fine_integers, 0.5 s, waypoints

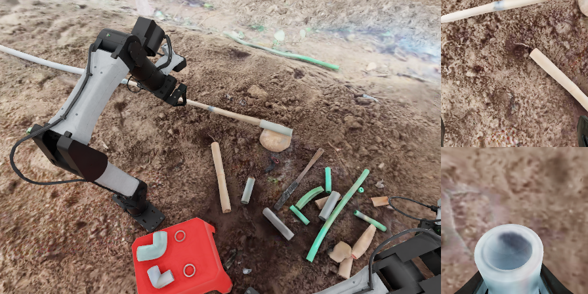R 467 -526 398, 25 -3 -97, 13 -99 6, 33. L 272 308 669, 44 -2 -90, 2 -100 3, 98. Camera -76 -145 1186, 45 35 -82, 61 -80 0
46652,-52582,39804,30648,2173,3851,3291,27184,30826,66869,30394,395,7016,9820

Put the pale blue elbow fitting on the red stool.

46530,-52423,43804,30169,2055,4629,0,27189,30807,66900,30388,389,7033,9820
